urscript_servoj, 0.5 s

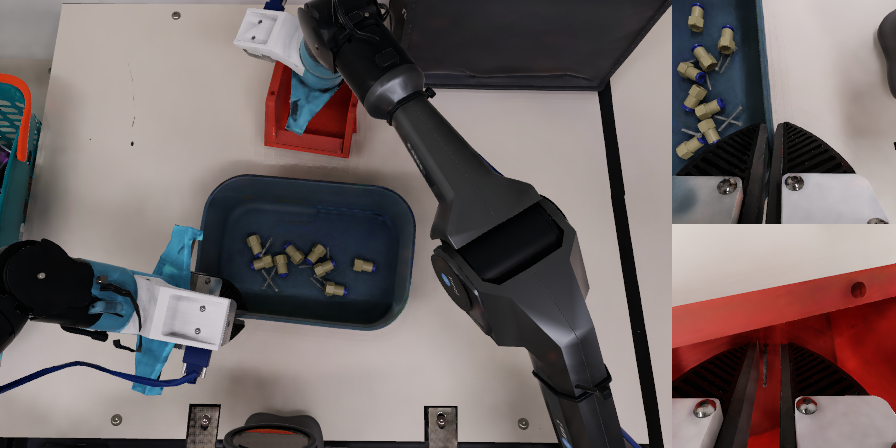R joints 30 143 -133 0 66 -38, 497 12 25, 28 16 -95, 91 -36 21, 13. L joints -21 77 -38 -39 51 109, 183 93 66, 0 -53 -85, -97 22 -13, 4. Camera 110 -25 691, 28 0 -96, 1 -100 0
servoj([0.5253, 2.4879, -2.3156, -0.0059, 1.1496, -0.6613]) # right
rq_move(220) # right
servoj([-0.3698, 1.3453, -0.6645, -0.6874, 0.8967, 1.8978]) # left
rq_move(244) # left

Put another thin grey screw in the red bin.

servoj([0.5759, 2.1936, -1.9907, -0.0034, 1.1339, -0.2196]) # right
rq_move(219) # right
rq_move(255) # left
